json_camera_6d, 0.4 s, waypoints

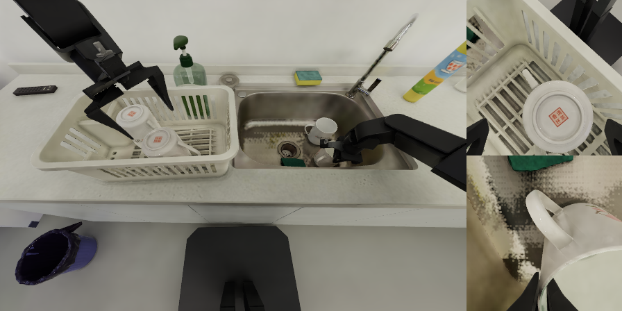R 419 20 605, 1 51 86, 24 -83 50, 6. L -179 -77 318, 44 71 56, -66 67 -34, 100. Base. Camera 413, 0 -51 -86
{"right": {"position": [0.419, 0.020, 0.605], "rotation": [-0.972, -0.200, 0.127, 0.237, -0.835, 0.497], "gripper": 0.006}, "left": {"position": [-0.179, -0.077, 0.318], "rotation": [0.612, 0.218, -0.760, -0.658, 0.674, -0.336], "gripper": 0.100}, "base": [0.000, 0.000, 0.000]}

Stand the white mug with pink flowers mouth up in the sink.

{"right": {"position": [0.420, 0.017, 0.607], "rotation": [-0.971, -0.203, 0.124, 0.238, -0.839, 0.490], "gripper": 0.000}, "left": {"position": [-0.184, -0.074, 0.323], "rotation": [0.629, 0.231, -0.743, -0.659, 0.665, -0.351], "gripper": 0.100}, "base": [0.000, 0.000, 0.000]}
